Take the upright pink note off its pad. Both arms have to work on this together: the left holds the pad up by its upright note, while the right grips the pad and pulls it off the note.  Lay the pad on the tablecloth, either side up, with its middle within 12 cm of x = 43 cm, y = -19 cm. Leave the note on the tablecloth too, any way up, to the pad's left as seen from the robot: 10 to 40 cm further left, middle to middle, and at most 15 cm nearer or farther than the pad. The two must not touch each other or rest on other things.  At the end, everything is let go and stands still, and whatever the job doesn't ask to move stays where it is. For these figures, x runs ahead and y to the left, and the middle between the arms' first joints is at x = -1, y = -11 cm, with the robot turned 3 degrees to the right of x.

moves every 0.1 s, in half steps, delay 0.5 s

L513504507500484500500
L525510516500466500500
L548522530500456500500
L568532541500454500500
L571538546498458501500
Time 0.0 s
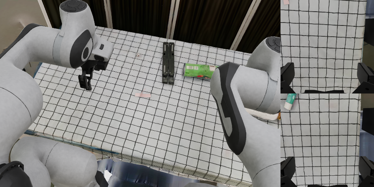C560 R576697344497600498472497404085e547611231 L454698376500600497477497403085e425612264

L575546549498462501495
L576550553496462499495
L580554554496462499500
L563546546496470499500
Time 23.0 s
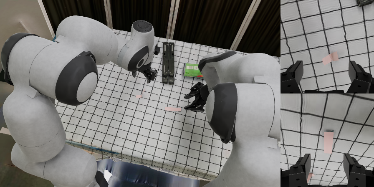C560 R549753382444582509492505400045e558613303 L499743408500600502589501454062e448610327

L499496498
L499496498
L498496500
hold
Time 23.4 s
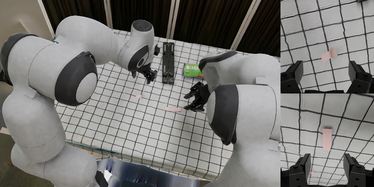C560 R549752382443582509491505400045e558613302 L499743407499600500588500453062e448610327

hold
hold
hold
hold
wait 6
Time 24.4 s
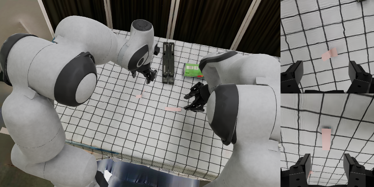C560 R549752381443582508491504400045e558613302 L499742407500600500588500453062e448610327

hold
hold
hold
hold
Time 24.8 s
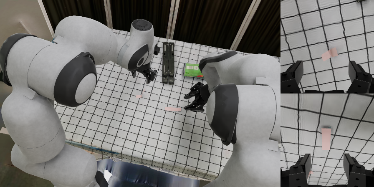C560 R549752381443582508491504400045e558613302 L499742407500600500588500453062e448610326

hold
hold
hold
hold
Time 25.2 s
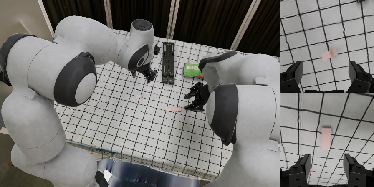C560 R549752381443582508491504400045e558613302 L499742407500600500588500453062e448610326

hold
hold
hold
hold
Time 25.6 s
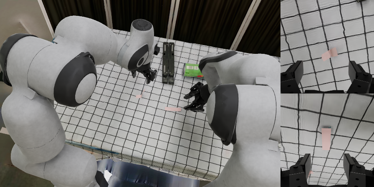C560 R549752381443582508491504400045e558613302 L499742407500600500588500453062e448610326

done
